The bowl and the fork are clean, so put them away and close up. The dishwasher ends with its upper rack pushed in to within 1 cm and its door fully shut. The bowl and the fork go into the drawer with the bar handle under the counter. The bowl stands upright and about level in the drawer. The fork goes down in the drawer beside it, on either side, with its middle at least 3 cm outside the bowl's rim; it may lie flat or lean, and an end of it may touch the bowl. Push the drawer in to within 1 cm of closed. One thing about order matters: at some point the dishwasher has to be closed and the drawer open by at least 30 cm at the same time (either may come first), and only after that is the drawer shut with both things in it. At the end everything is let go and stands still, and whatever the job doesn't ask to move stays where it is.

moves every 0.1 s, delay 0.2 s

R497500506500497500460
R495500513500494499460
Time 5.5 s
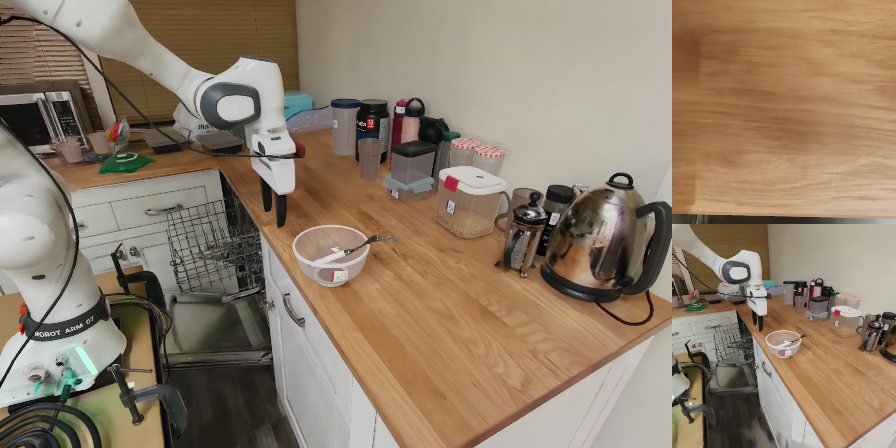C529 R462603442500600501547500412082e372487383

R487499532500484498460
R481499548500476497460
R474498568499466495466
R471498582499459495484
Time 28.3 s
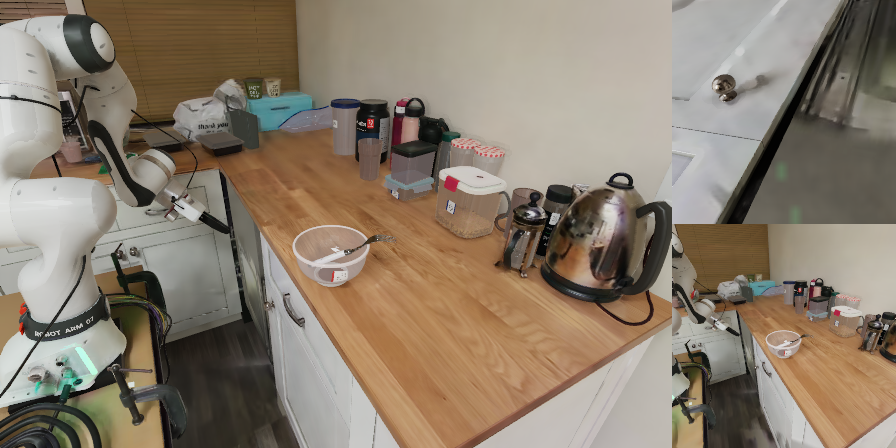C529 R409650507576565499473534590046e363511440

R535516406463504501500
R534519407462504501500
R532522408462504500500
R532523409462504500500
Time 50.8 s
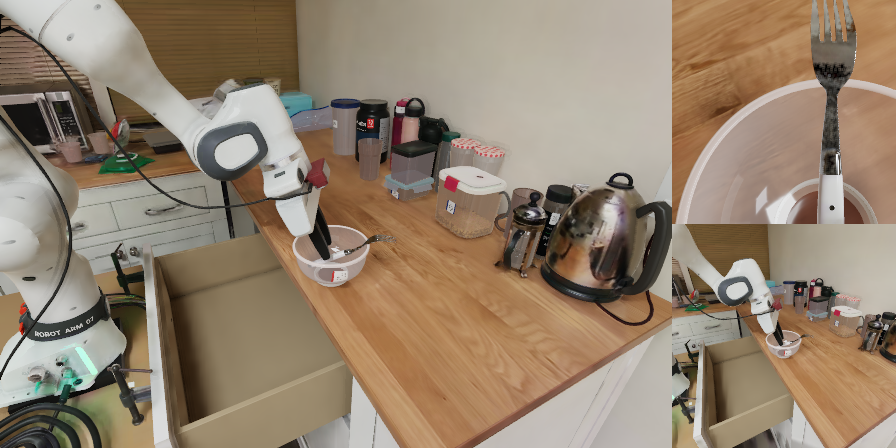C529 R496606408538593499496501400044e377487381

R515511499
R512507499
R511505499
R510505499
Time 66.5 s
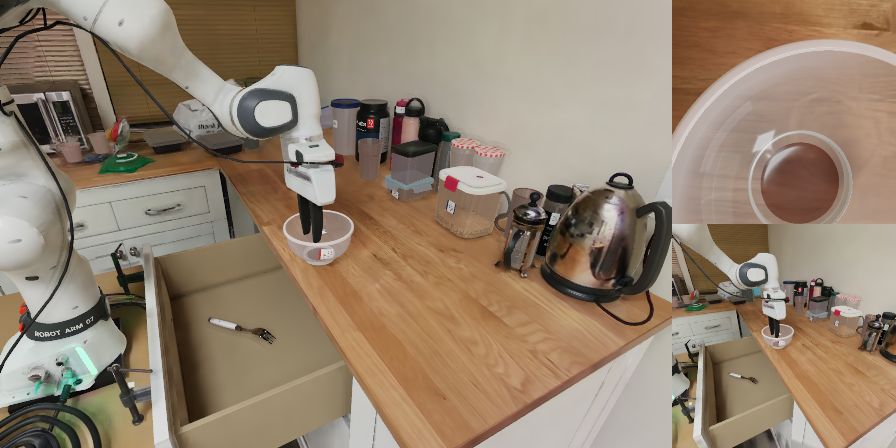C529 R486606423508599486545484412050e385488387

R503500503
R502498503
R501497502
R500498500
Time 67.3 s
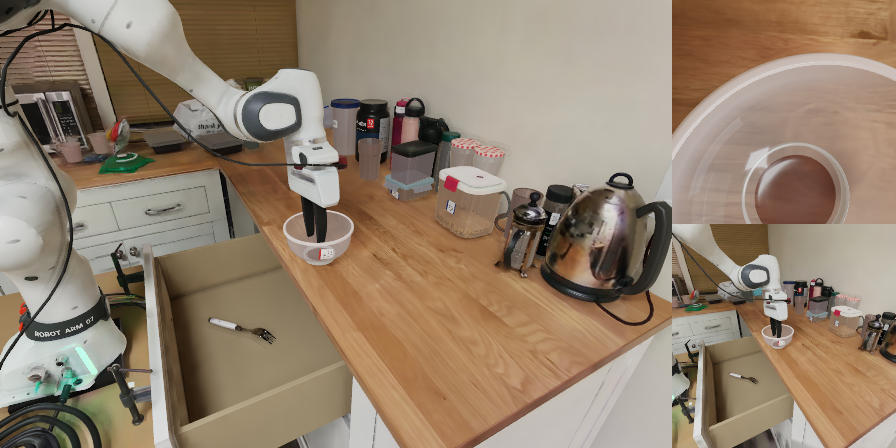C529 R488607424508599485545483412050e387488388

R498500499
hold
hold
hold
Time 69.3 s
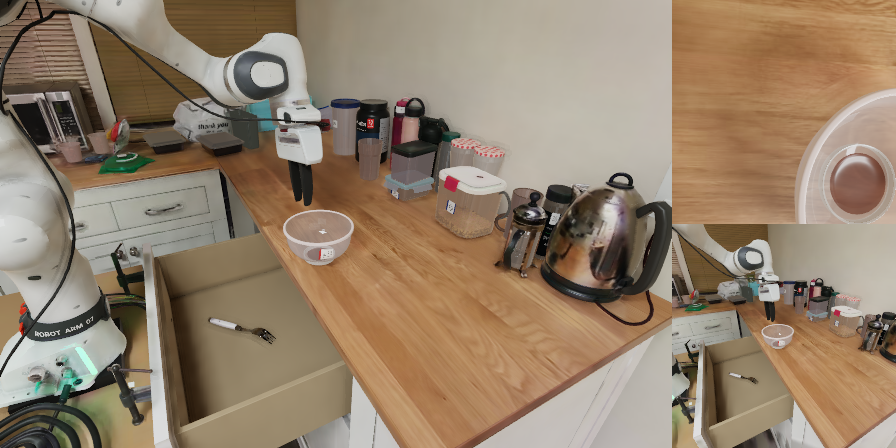C529 R480593442510598482545479413050e381487389

R502531504504500501500
R502529501504500501500
R502525499503500500500
R502521498
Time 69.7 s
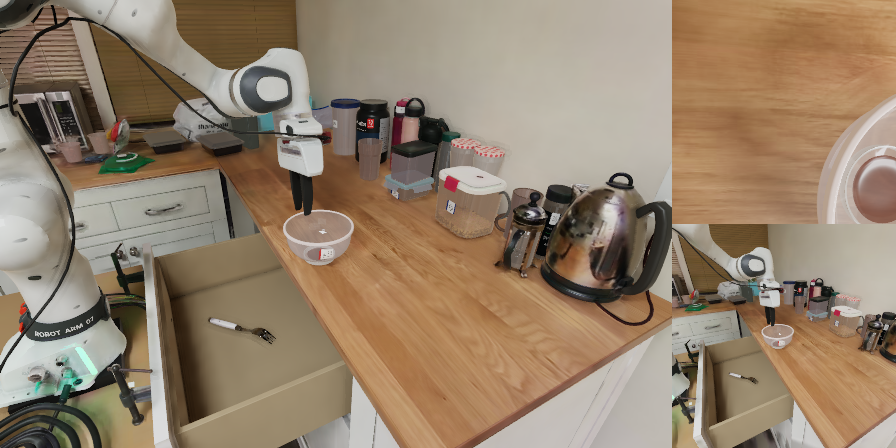C529 R480600443508598482545481413050e385488391

R502515499
R501510499
R502506499
R502504500
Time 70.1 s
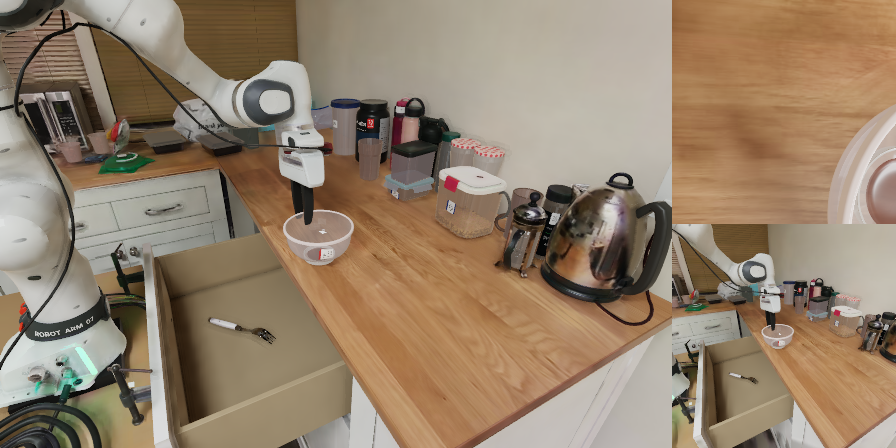C529 R480605443507598483545482412050e387489392

R502504500
R502504499
R501504499
R500503499
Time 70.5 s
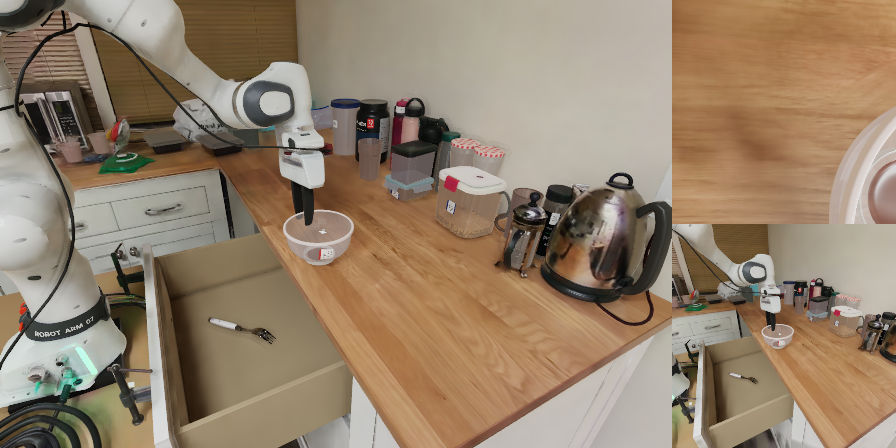C529 R480606443507598483545482412050e388489392

hold
R499499502
R499499502
R499499502
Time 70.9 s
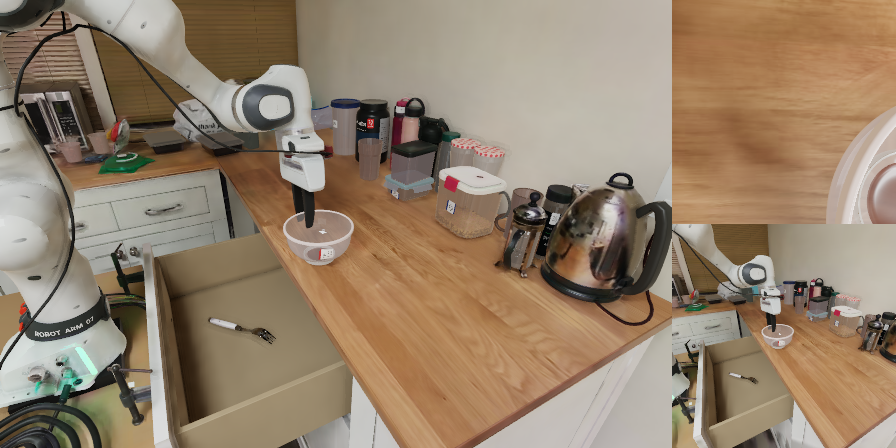C529 R481607442508598485544483412050e388489392

hold
hold
hold
hold
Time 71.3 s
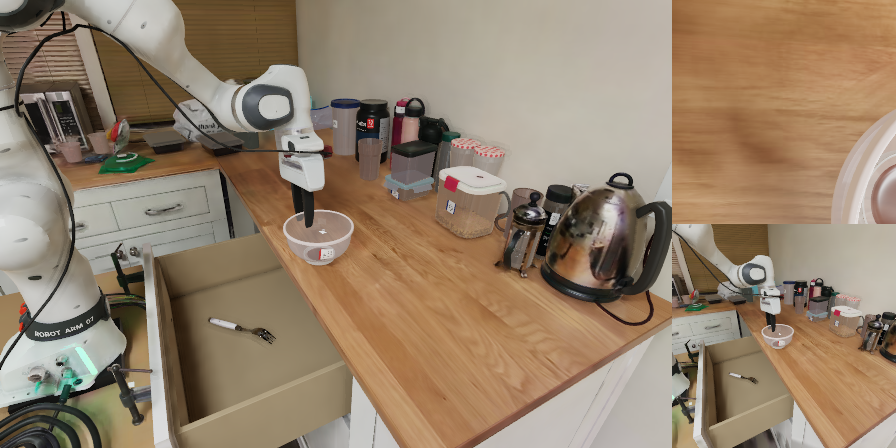C529 R481607443508598485545483412050e388489392

hold
R500499500500500500460
R500499500500500500460
R500499500500500500465
R500499500500500500484
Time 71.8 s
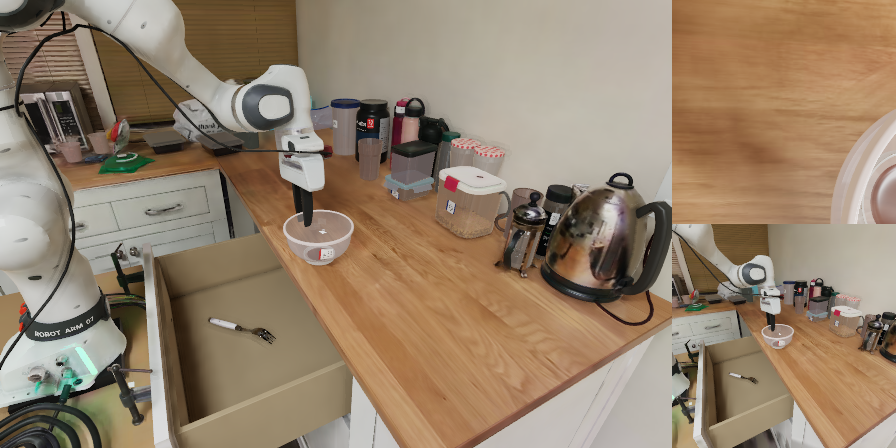C529 R481607443508598485544483412035e388489392

R500499500500500500491
R500499500500500500491
R500499500500500500491
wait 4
R499491500
R498483500
R495467499
R491453497
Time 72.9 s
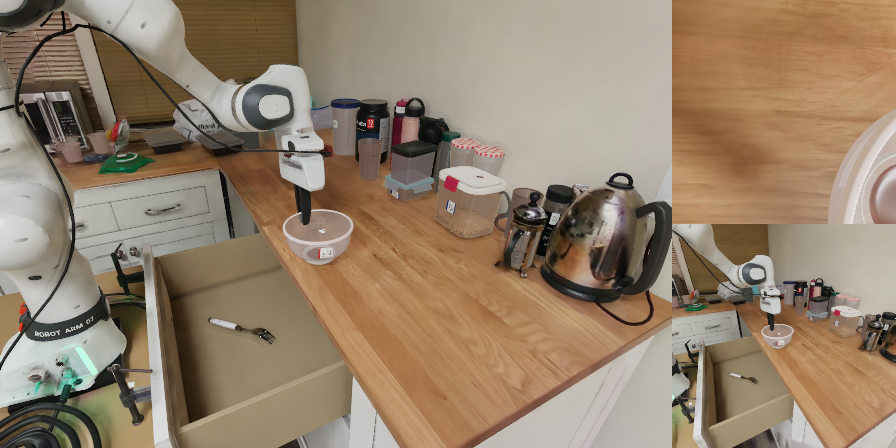C529 R481606443508598485544483412009e387489392

R483453487
R476459478
R464475458502499503491
R454489441502499503491
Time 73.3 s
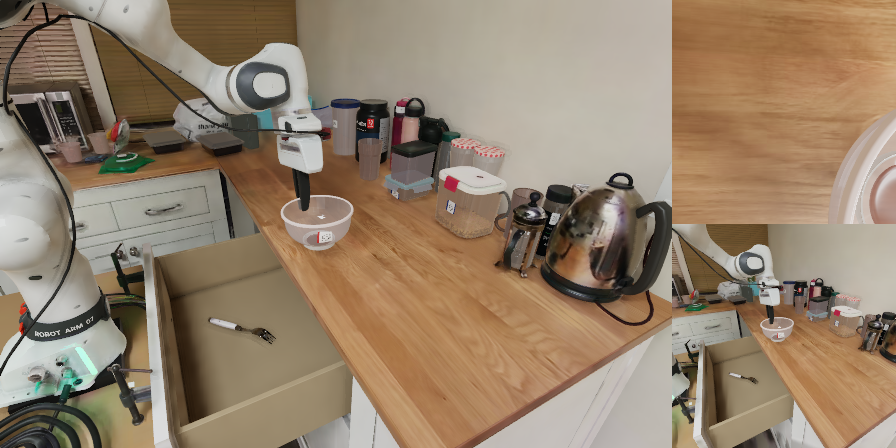C529 R481597442510598483544481412009e383488390

R446499427502500503491
R440502420502500502491
R438502418
R439500417
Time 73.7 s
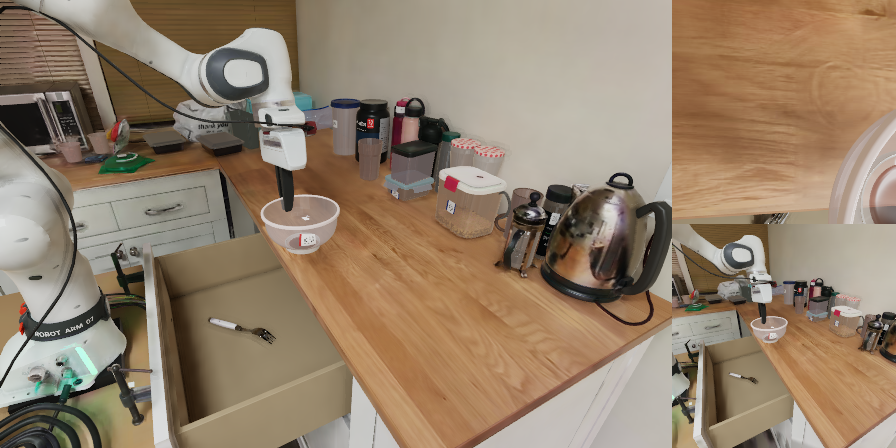C529 R473590428509598482544480412009e369487382

R445504425
R452508432
R464525449
R474539463
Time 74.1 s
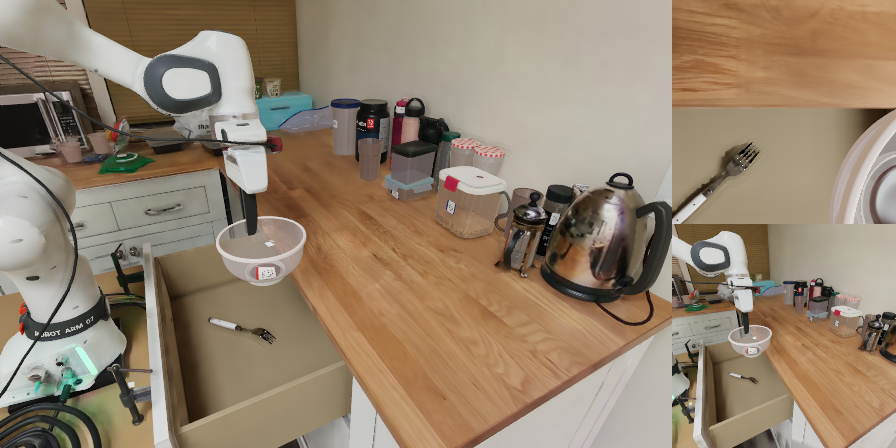C529 R456591402506598484543483412009e345492371

R486558479
R495571489
R500579493
R503583494
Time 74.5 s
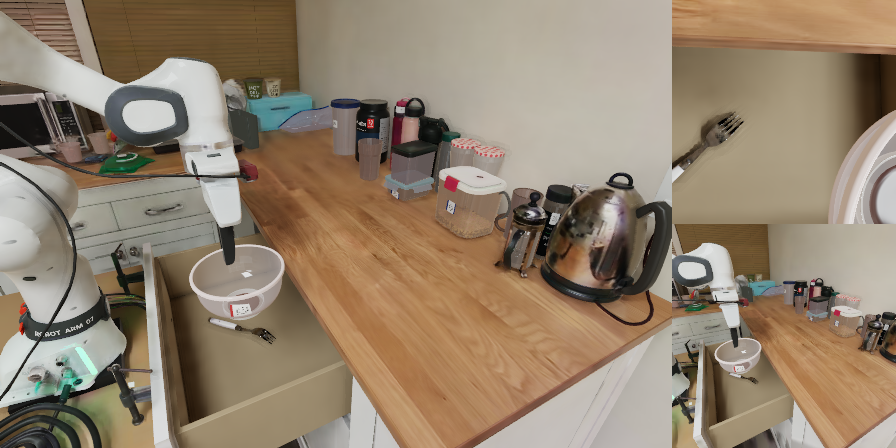C529 R448602392508599485544483412009e337496368

R504586494499502502491
R505588494499502503491
R505589495499502504491
R504591497499503504491
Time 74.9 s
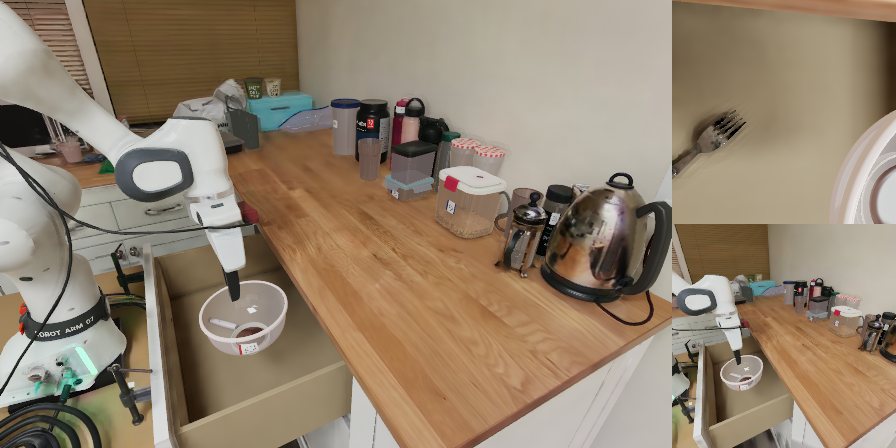C529 R448624391512598486546482413009e352490375

R503580500501503505491
R505570502502503504491e622526499
R506555504503503504491
R506541504503503503491
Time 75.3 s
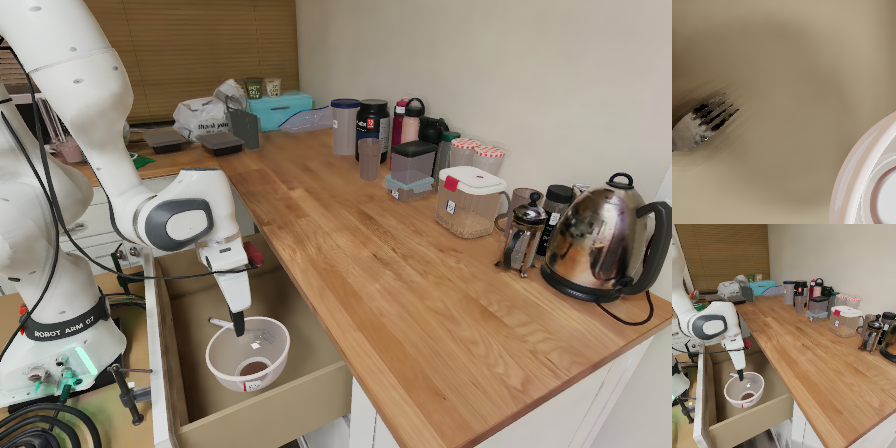C529 R448646389511598482546479414009e385488383

R506525503502502502491
R504513503
R502505502
R500502503
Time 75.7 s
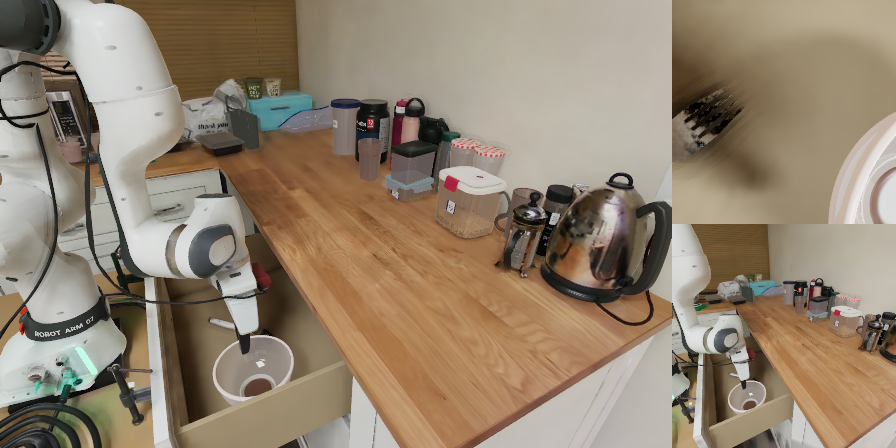C529 R449658389508598483546482413009e406494382

R499501503
R498502503502502499491
R498502502
R499502501
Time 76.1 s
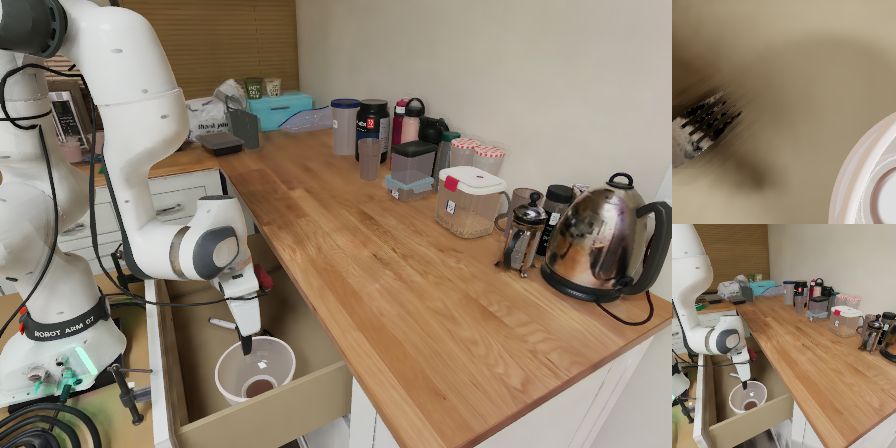C529 R450658390508598484546482413009e407494382

R499502500
R499502500
hold
hold
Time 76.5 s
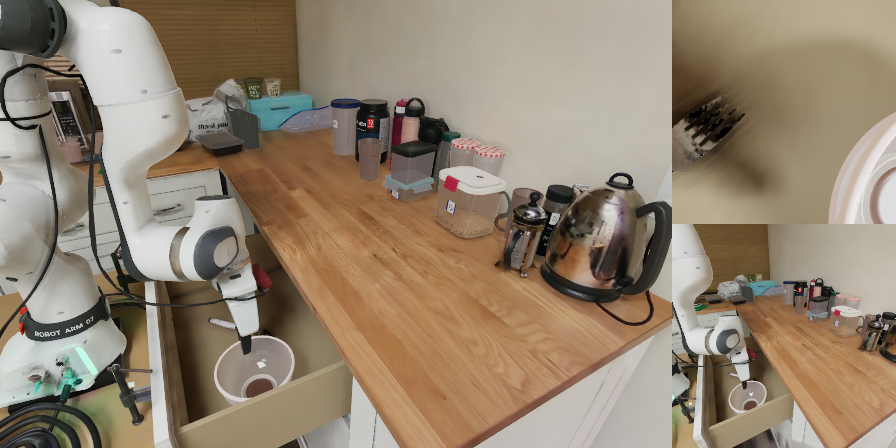C529 R450658390509598485545482412009e407495382

hold
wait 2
R501500500500500500532
R501500500500500501532
R500500500500500501523
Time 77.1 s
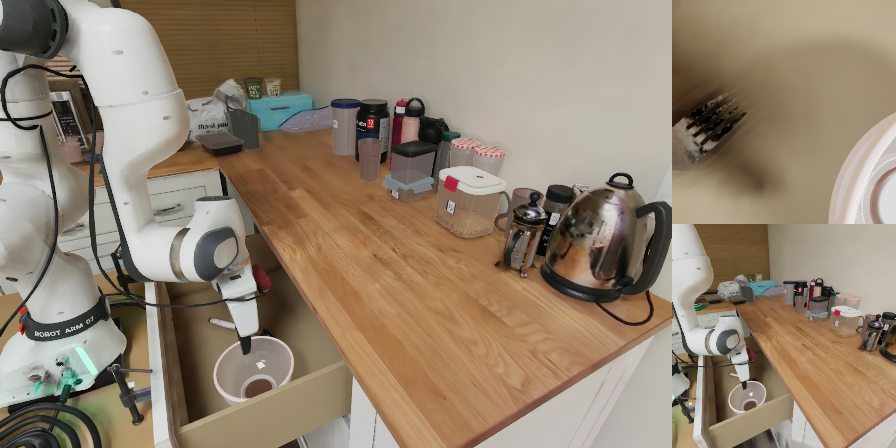C529 R449659390508598485545483412009e408495382

hold
hold
hold
hold
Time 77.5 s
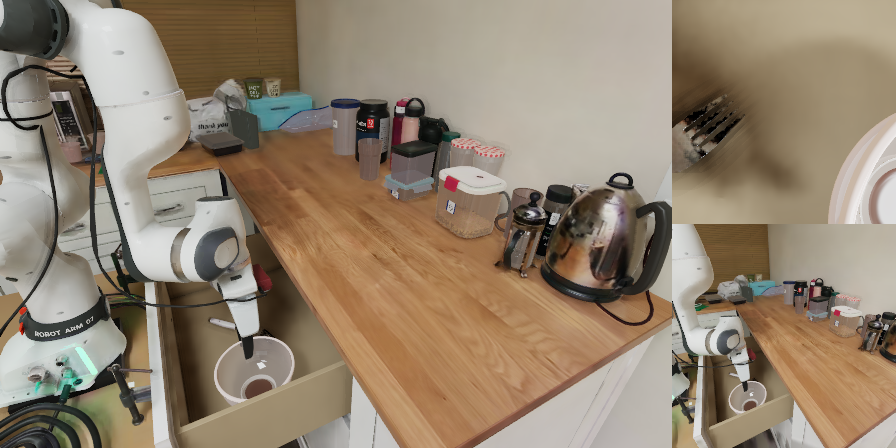C529 R450659390508599485544483412040e408495382

R498492501
R497485502
R495468503
R493451502
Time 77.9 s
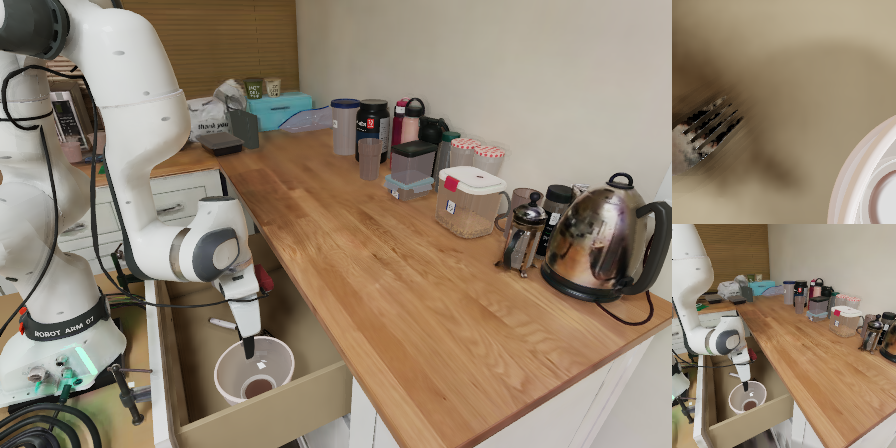C529 R450659390507599485544484412040e407494382

R493436490501499500500
R491426479502499502500
R491414468507499505500e366483475
R492405463511499508500e369494463
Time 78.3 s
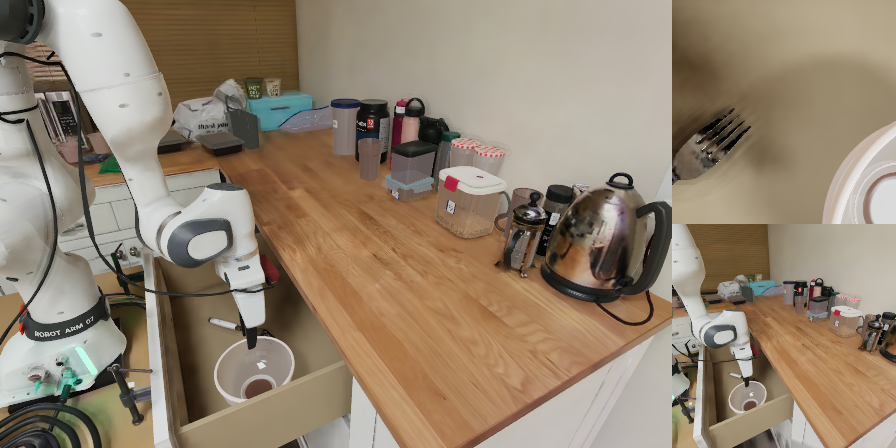C529 R452651390503599488544488411040e395491383

R487409460515500508500
R484418458515500508500
R473440452514500506500
R465459446511500505500
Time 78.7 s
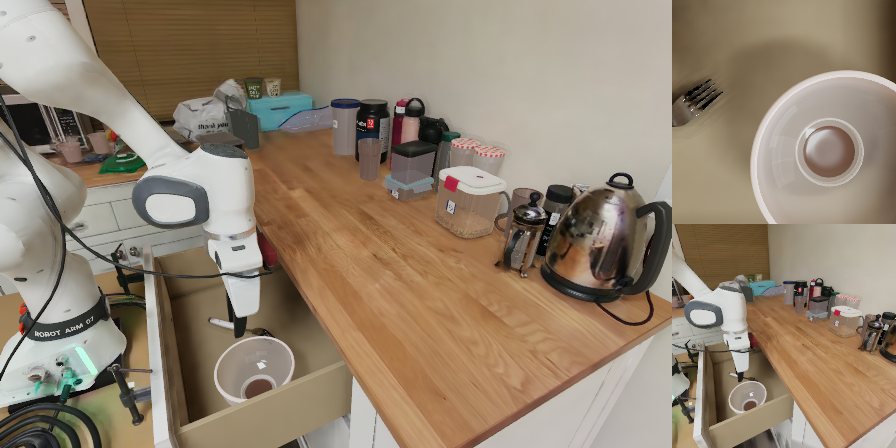C529 R450627376493600496544500410040e365487377

R455478438509501504500
R448490432507501503500
R444495428506500503500
R442497428505500502500
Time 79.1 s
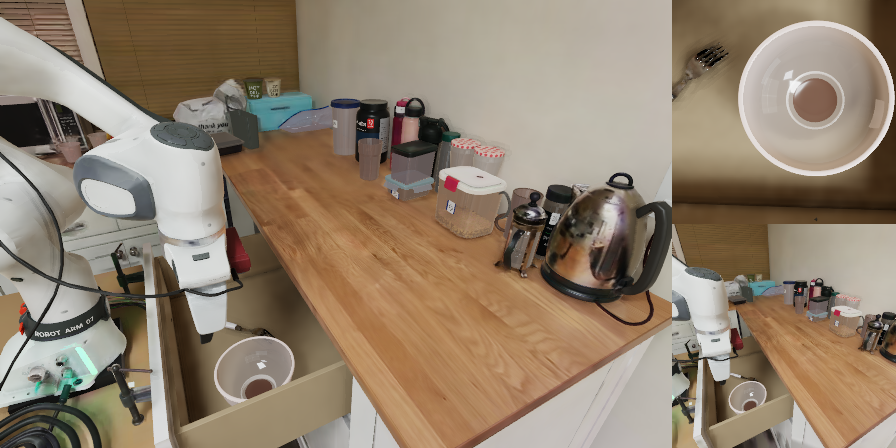C529 R443616362487599508544513411040e349490372

R444497432505500502500
R448497435504500502500
R460504449503500502500
R470512460
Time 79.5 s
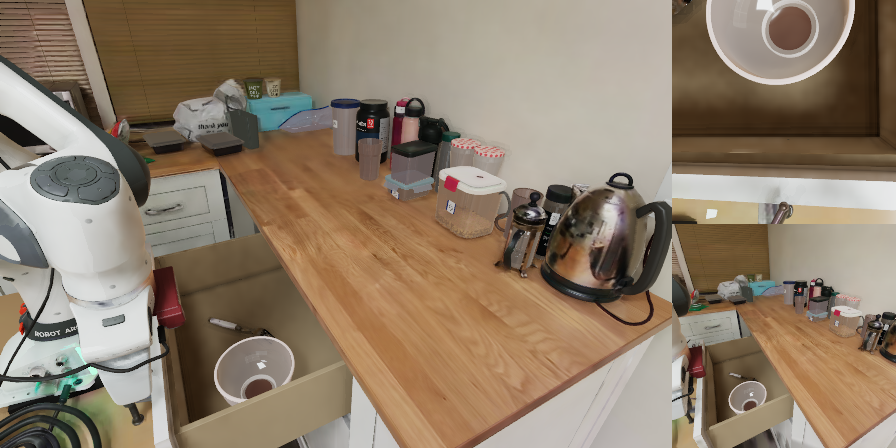C529 R424617338485597517542522412040e342492374

R482528476500499503500
R492541485498498504500
R497550493497498505500
R500556499497498505500
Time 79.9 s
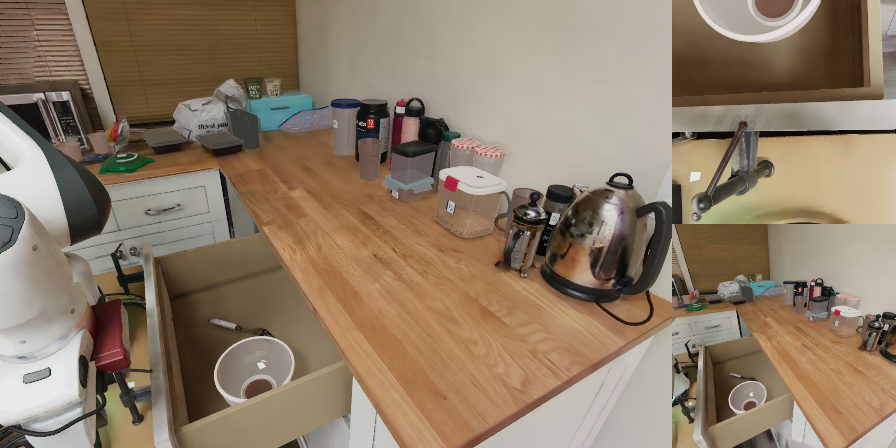C529 R417620328488597521542525412040e343492373

R505551503498498505500
R510544505499498504500
R517528507499499504500
R522515508498499504500
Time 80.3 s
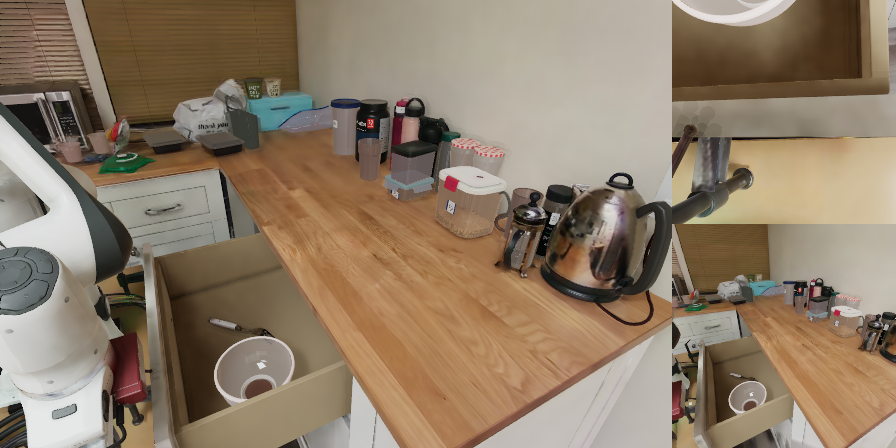C529 R418635328487597520542524412040e358489368

R523506507499499503500
R524500506
R523498506
R521498506
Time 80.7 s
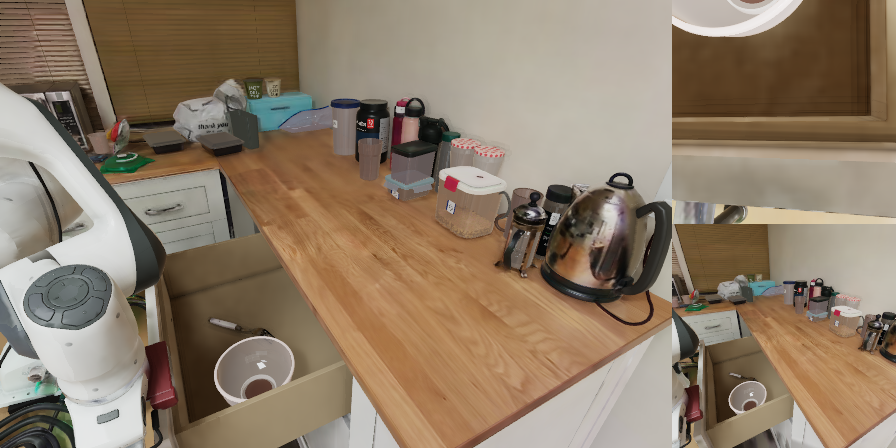C529 R423640332484597520543525413040e372488366

R527499511501500497500
R537498516502500493500
R554498524505499488500
R566497531506499484500
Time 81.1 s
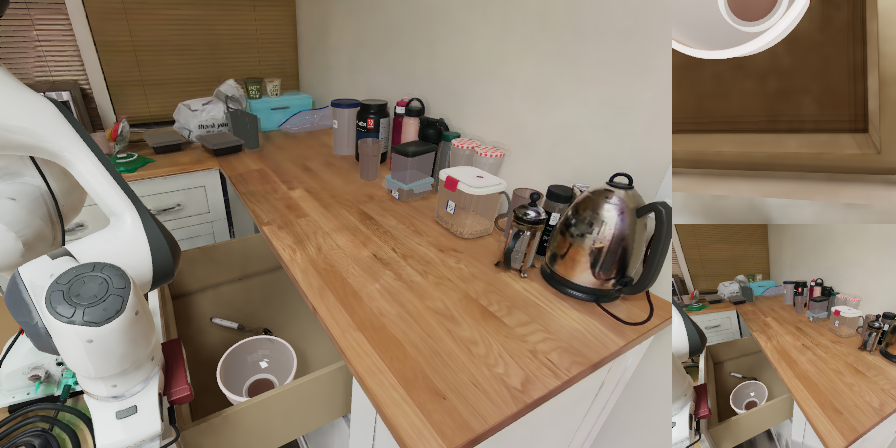C529 R428640334485597521542525413040e376488366

R574496535508499482500
R578496536508498481500
R579496537508497481500
R579496535507497481500
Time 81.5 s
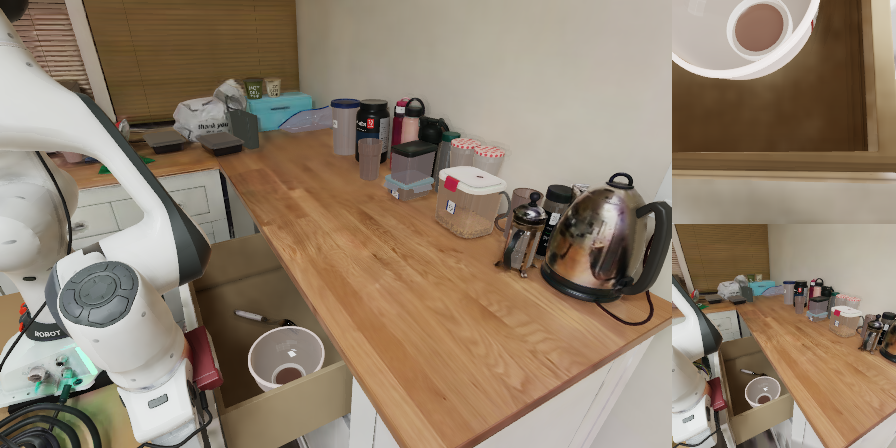C529 R441641341499596528544525414040e381489366

R578497534507497482500
R577498534508496482500
R574498532508496484500e556520547
R571498531507497485500e548521539
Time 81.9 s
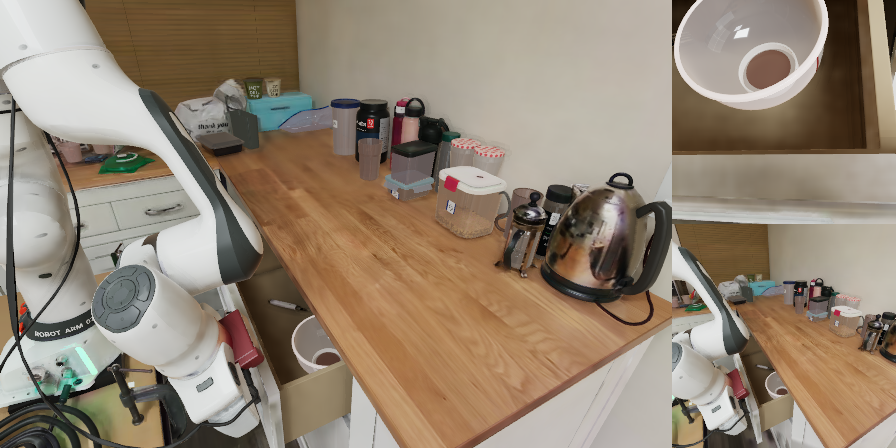C529 R465641353523590538549523416040e396491376

R564497527506497488500
R557496525505497490500
R547495522504498493500
R540495518504498494500
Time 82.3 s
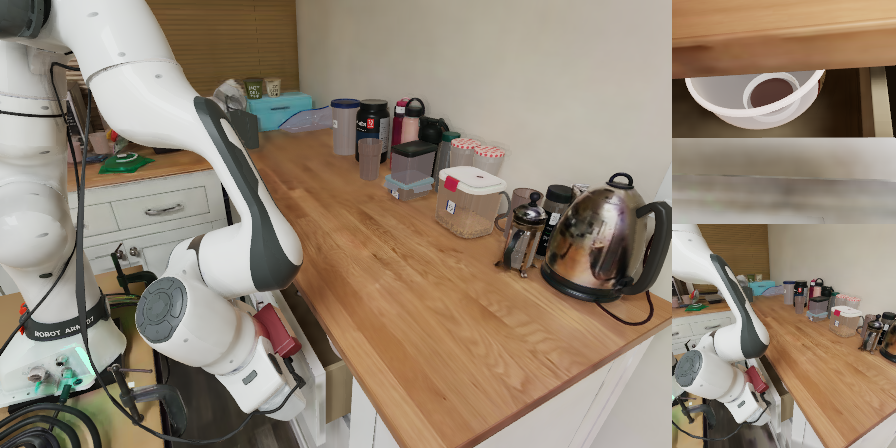C529 R483641361535583543554520418040e410496386

R533494515503499496500
R529494513503499497500
R526494512503499498500
R524494512503499499500
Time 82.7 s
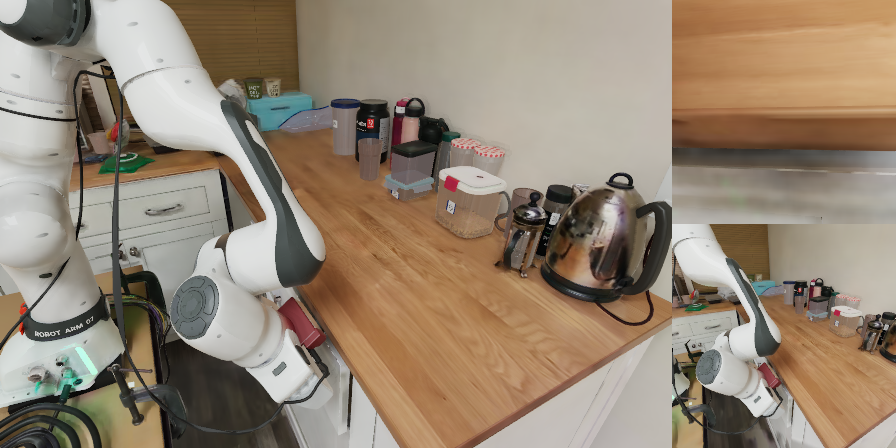C529 R492641366538581545555519419040e415499391

R520494510503500499500
R517494508503500499500
R514494507504501499500
R513494507504501500500
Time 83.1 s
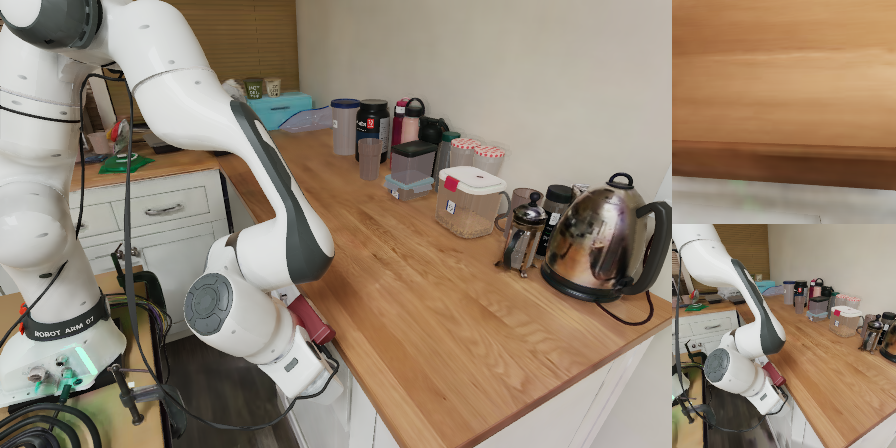C529 R496642367538581545557518420040e416500392

R512494507504501500500
R512494507503501500500
R511494507503501500500
R509495506
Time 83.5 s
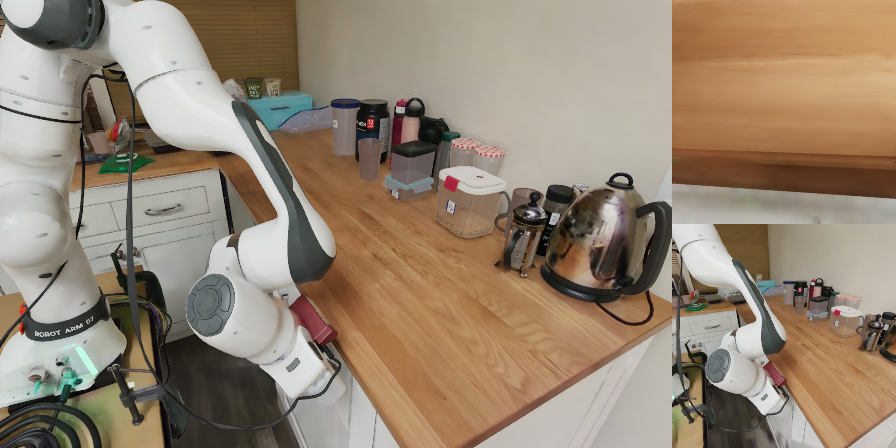C529 R496641367538581545557518420040e417501392

R506496504
R506496504
R506496504
R506496504
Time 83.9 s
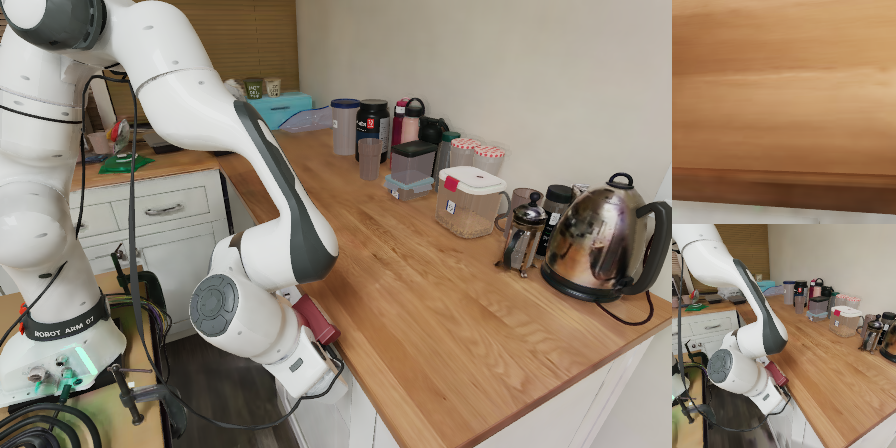C529 R497641368538580546556519419040e417501393

R506496504
R506496504
R506496504
R506496504
R506496504
R506496504
R499496501
R492496497
R479493490501499499540
R466489484501499499540
R456479480501499499526
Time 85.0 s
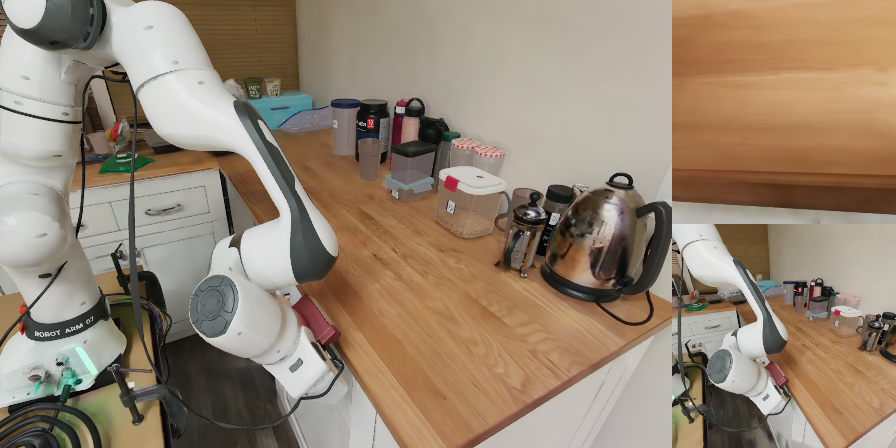C529 R497641368539580546555520419048e417501392

R447469481501498499506
R451467489502498498500
R458469498503499498500
R468479508504499499500
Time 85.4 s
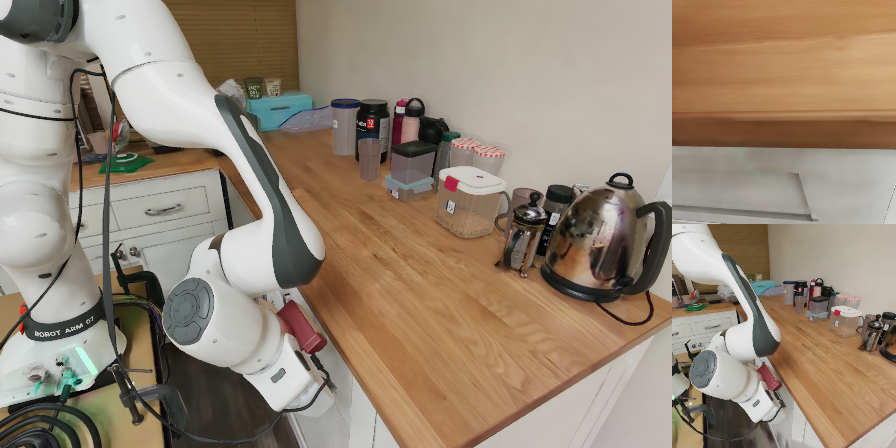C529 R491637359538581544555519419081e412498388

R475490511
R480498511
R482503509
R482505507499499503500
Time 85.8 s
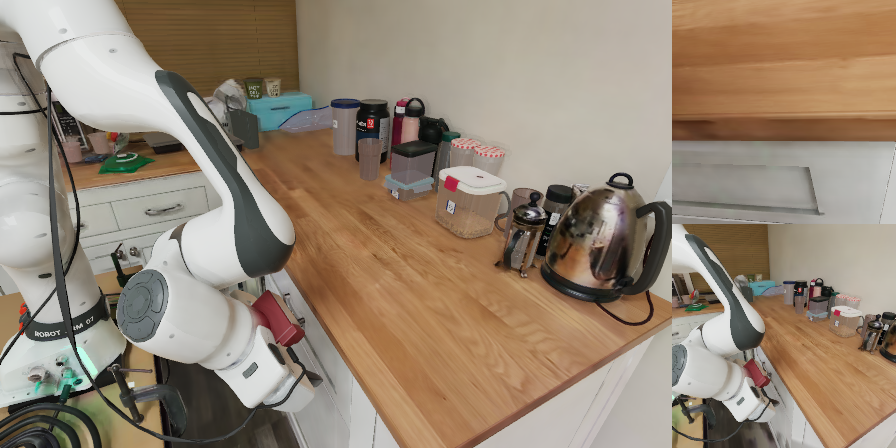C529 R486630358541578547556519419081e400492379

R483505506
R486502505
R491499504
R496497502
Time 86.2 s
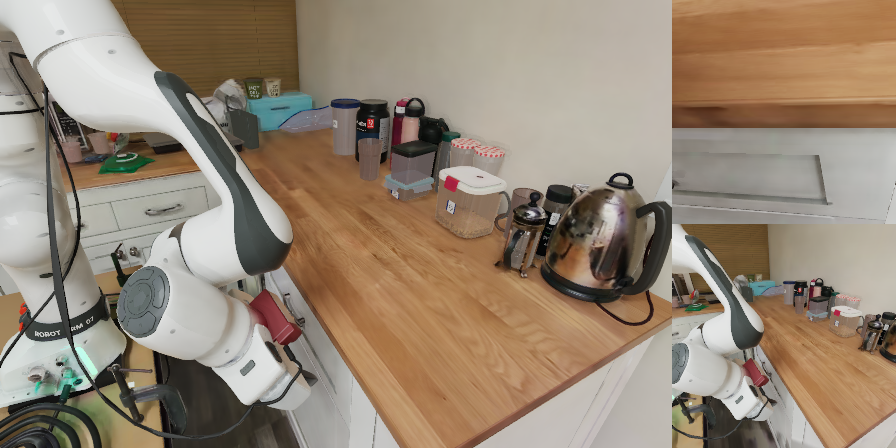C529 R484631359539580546556520420081e399491378

R499496500
R501498499
hold
hold
